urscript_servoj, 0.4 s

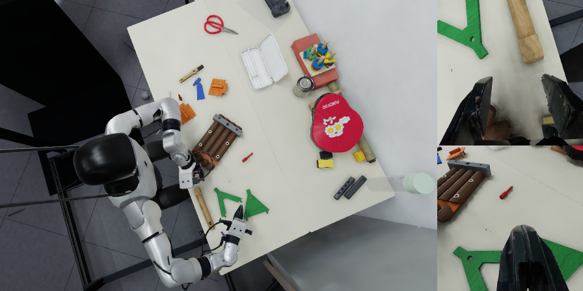R joints -40 -92 78 13 87 -33 50, 293 -247 121, 59 72 -37, 78 -63 0, 0. L joints -72 25 -66 -33 -52 71 -7, 175 -90 67, 4 -59 -80, -94 25 -23, 48. Camera 240 -160 1040, 7 17 -98, 93 -37 0
servoj([-0.6942, -1.6123, 1.3541, 0.2342, 1.5136, -0.5778, 0.8809]) # right
rq_move(255) # right
servoj([-1.2507, 0.4371, -1.1560, -0.5764, -0.9091, 1.2459, -0.1157]) # left
rq_move(106) # left

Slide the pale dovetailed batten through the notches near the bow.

servoj([-1.0830, 0.2973, -0.9804, -0.5053, -1.0763, 1.3955, 0.0906]) # left
rq_move(102) # left
